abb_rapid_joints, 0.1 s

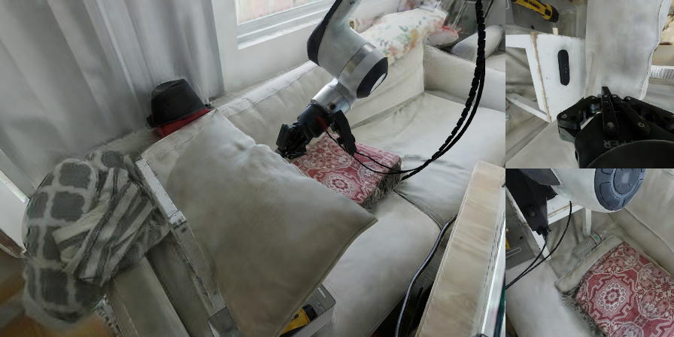R joints 8 31 -15 -126 91 115 -64, 557 130 459, 26 83 -48, 13 47 87, 0. Camera 253 535 925, 49 -52 -69, -77 -64 -6
MoveAbsJ [8.1,30.6,-14.8,-126.0,91.4,115.5,-63.8], vmax, fine, tool0;
g_MoveTo 0.0;

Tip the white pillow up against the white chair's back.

MoveAbsJ [18.8,16.4,-14.3,-130.8,83.1,131.3,-45.8], vmax, fine, tool0;
g_MoveTo 0.4;
